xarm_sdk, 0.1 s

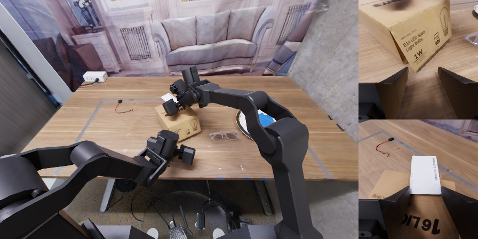R 533 49 101, 57 50 -66, 66 -75 1, 51. L 345 46 30, 77 -26 -58, -32 -95 0, 52. Camera 8 23 542, 69 1 -73, 0 -100 -1
right.set_servo_cartesian([533.3, 48.7, 101.1, 179.3, -48.9, 42.1])
right.set_gripper_position(509)
left.set_servo_cartesian([344.6, 46.2, 29.8, 179.6, -54.9, -18.2])
left.set_gripper_position(511)

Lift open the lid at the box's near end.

right.set_servo_cartesian([529.8, 47.8, 86.8, 180.0, -46.9, 41.7])
right.set_gripper_position(475)
left.set_servo_cartesian([352.8, 45.4, 22.9, 179.3, -54.6, -17.8])
left.set_gripper_position(507)
